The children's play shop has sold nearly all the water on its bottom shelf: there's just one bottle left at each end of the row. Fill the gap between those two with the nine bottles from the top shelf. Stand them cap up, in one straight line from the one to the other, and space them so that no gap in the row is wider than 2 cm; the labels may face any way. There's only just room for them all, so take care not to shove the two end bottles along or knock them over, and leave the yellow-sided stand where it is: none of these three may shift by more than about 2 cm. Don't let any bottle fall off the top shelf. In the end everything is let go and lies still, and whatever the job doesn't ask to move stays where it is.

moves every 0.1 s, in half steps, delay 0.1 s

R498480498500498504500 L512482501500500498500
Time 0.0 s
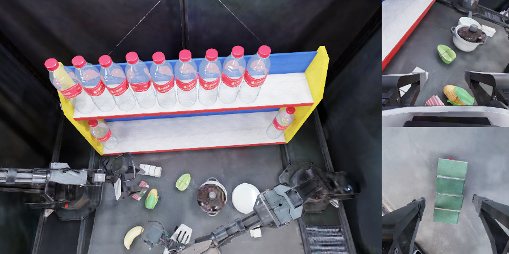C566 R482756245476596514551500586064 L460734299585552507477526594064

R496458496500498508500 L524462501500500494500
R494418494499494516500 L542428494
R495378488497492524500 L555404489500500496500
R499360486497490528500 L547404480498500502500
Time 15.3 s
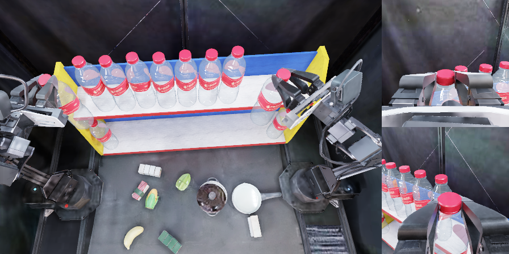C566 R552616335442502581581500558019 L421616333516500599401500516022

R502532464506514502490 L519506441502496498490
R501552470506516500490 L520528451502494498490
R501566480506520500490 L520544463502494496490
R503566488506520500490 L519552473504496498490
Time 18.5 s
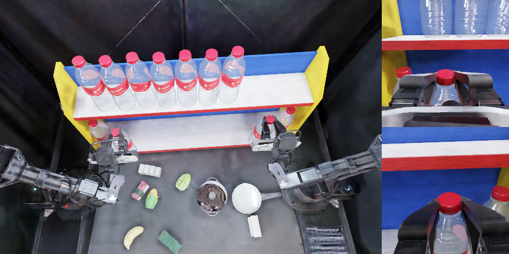C566 R569691346495502600600502505019 L437690335495501600400500495022

R505490528506500498490 L474488537506500498490
R503490526508500498490 L474486533
R501490524508500498490 L477486527
R499490516508500498490 L483486517
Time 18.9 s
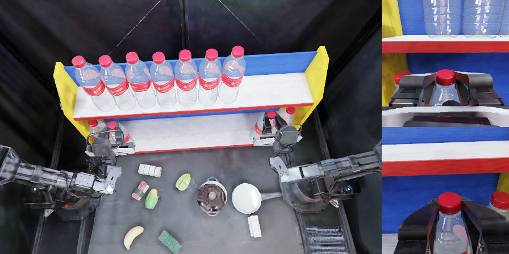C566 R571691351495502600600502505019 L434691341495500600400501495022

R499490514506500498490 L483486515
R497492514506498496490 L485488513
R499492514506500498490 L485488515
R499494514508500498490 L485490515
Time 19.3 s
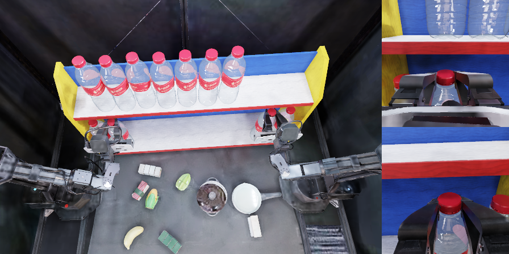C566 R572692353495502600600502505019 L433691344495500600400501495022

R499494514508500498490 L485492513
R497496514506500498490 L485494513
R498494510506500498490 L488490507
R496492506506500500490 L490488504506500498490
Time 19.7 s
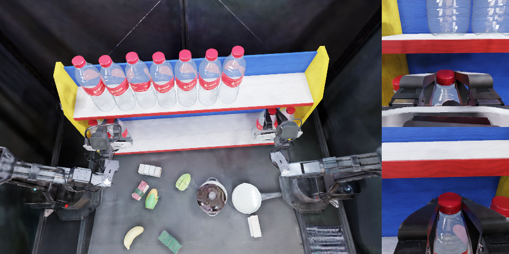C566 R573693355495502600600501505019 L432692346495500600400500495022

R494490504506500500490 L492486502506500496490
R494490502506500500490 L492486500506500496490
R494490502506500500490 L492484500
R494490502506500500490 L494486500
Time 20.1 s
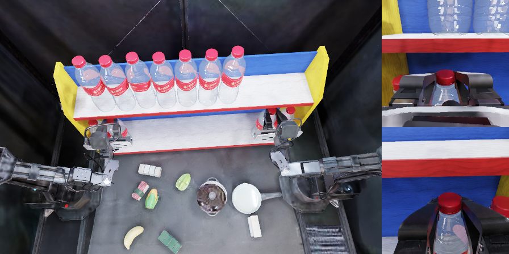C566 R573693355495502600600501505019 L431692346495500600400500495022

R494490502506500500490 L494486500
R494488502506500500490 L494486500
R494490502506500500490 L492484500
R496490502506500498490 L492484500
R496492502 L494490500
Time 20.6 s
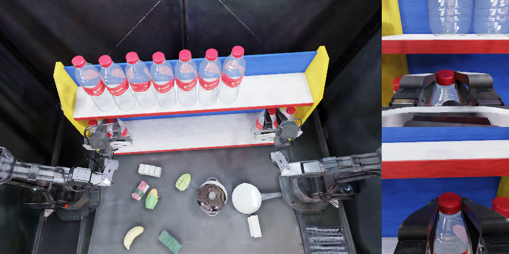C566 R572693355494501600600501506019 L431692346496499600400501496022

R496492502 L494490500
R498494502 L494490500
R498494502 L494490500
R498502504 L500502500502500502490
R500508506 L502512500502498504490
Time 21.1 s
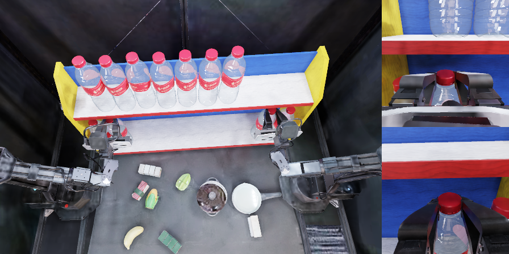C566 R572692355494501600600501506019 L431692346496499600400501496022

R500518506502502496490 L502520500500498506490
R498522504498502494490 L498522500498498506490
R498516502500500494527 L494514500498500504524
R498508502500500496527 L494508500500500502524
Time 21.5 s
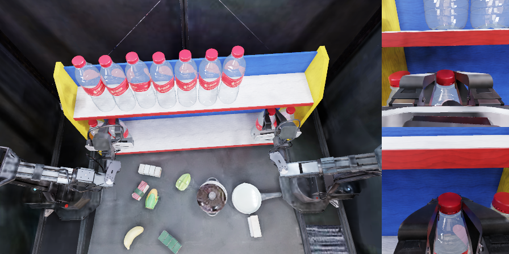C566 R573695356494501600600500506021 L432694346495500600400499495023

R498506500500500498522 L492508498498498502520
R498508498500502498505 L492506496
R499506488 L495504482
R501506480 L497504470
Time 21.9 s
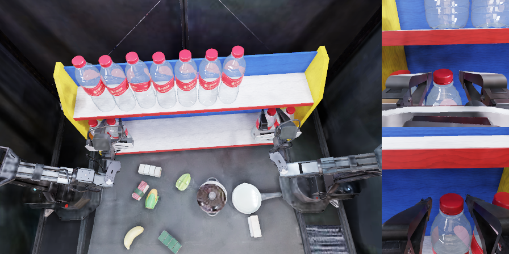C566 R573695356495501600600500505045 L432694346495500600400499495044

R499506470 L502502454
R498506466 L505500446
R500504460 L503490438
R500504456 L503482434
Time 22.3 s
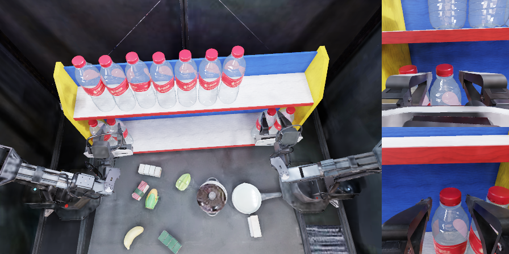C566 R573695351495500600600501505045 L432694339495500600400498495044

R498498452 L503458444498504500500
R494490450500498496500 L500438458
R494490464 L497450476
R485470469500494496500 L496438492500504498506
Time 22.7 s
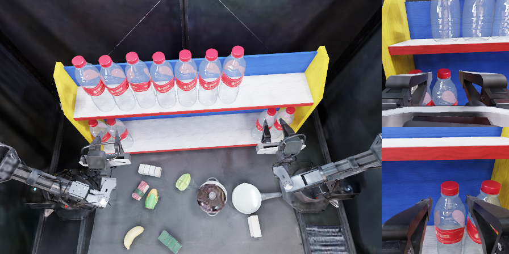C566 R573693343494500600600500506045 L433687331497499600400498497044

R475446471500490498500 L498420502500508500506
R463422478500482500506 L498396508500510498505
R456408490500476500506 L497382512500512498500
R450398502500470500505 L497374516498514498500
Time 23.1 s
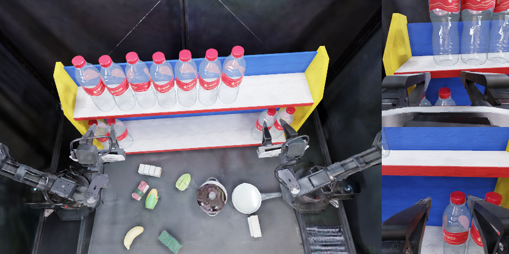C566 R569684339486501599599499514049 L433672331501499600400497501051

R450394508502468502500 L495366520498514498500
R451396512502468502500 L493364522498514496500
R453398512502468500500 L493364522500512496500
R455406510502468500500 L493366522500512496500
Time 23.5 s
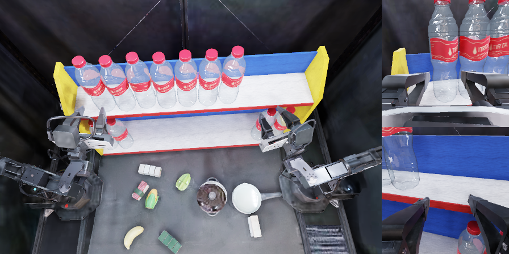C566 R562667340467502594594500533052 L432649334509500600400498509051

R455412510502468500500 L493368522500510498500
R456418508500470500500 L493386518500508498500
R458420508500472500500 L497402514500506498500
R460422506500474500500 L504444506
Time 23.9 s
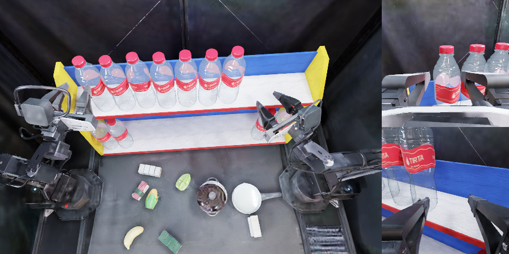C566 R555652343450501587587500550052 L431628338514499599401500514051

R460422508500474500500 L506476502
R460426508500474500500 L508496498
R457428510500476500500 L508500498
R455434510498478502500 L508502498
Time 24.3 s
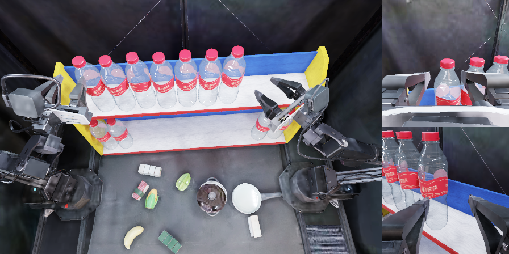C566 R550638344438501578578499562052 L430622339514499599401501514051

R455444510498482502500 L508502498
R466462506498488502500 L506500498
R468468506498490500500 L508502498
R470472507498490500500 L506500498
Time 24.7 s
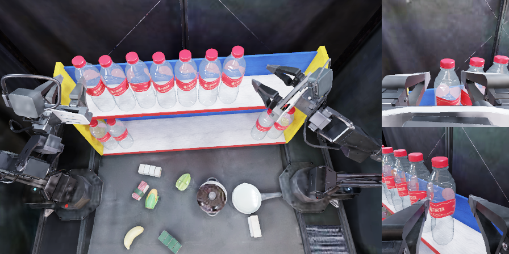C566 R546629346431501572572500569052 L430622339514499599401501514051

R471472511498492500500 L506500498
R475478511498494502500 L508502498
R476482509 L508502498
R476484509 L508502498
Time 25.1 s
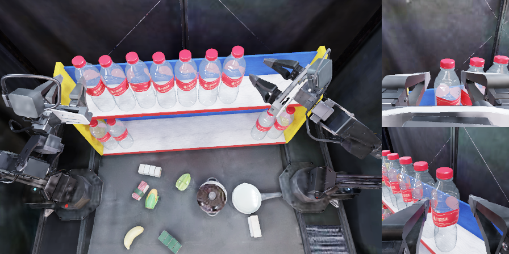C566 R543625347428501570570500572052 L430622339514499599401501514051

R478486509498496500500 L508502498
R478488509 L508502498
R479486511 L506500498
R480488509 L508502498
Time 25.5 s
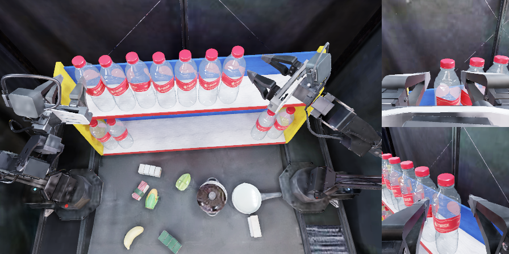C566 R542623348428501569569500572052 L430622339514499599401501514051

R484492507 L506502500
R486496503 L506502498
R486500503 L506502498
R488498503 L506500498
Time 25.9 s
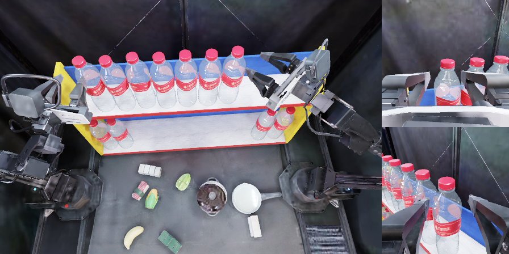C566 R541622348427501569569501573052 L430622339514499599401501514051

R488498503 L508502498
R488498503 L506500498
R488500503 L506502498
R488500503 L506502498
R488500503 L506502498
R488500503 L506502498
R488500503 L506502498
R490500502 L506502498
R496496502 L506502498
L506502498
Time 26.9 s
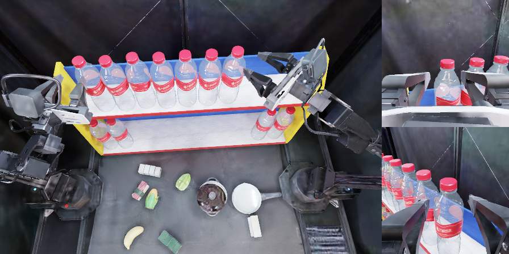C566 R539622349427502568568501573052 L430622339514499599401500514051

L504502500
hold
hold
hold
